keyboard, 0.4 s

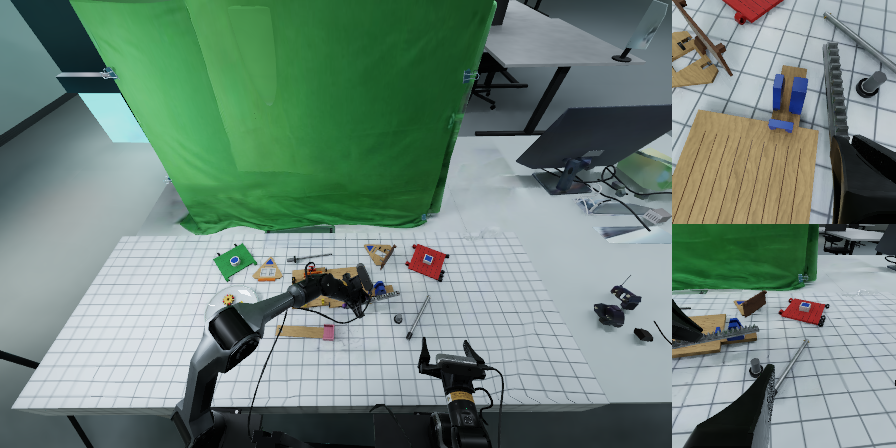R 274 751 230, 10 31 94, 99 -4 -10, 99. L 86 824 394, 63 76 17, 27 0 -96, 8. Camera 899, -1 76 65, 100 1 0

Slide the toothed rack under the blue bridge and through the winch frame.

L> a50 r1 w22 e4 j1 x8
